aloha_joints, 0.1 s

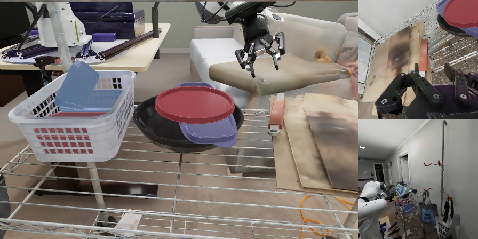R joints 85 60 -5 -79 -70 124 -16, 703 -286 98, 4 -83 -55, -85 25 -46, 57. Camera 494 -909 285, -3 87 -49, 100 4 1
[1.475, 1.043, -0.083, -1.375, -1.225, 2.167, -0.288, 0.66]

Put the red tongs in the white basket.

[1.432, 1.133, -0.025, -1.223, -1.170, 2.179, -0.564, 0.65]
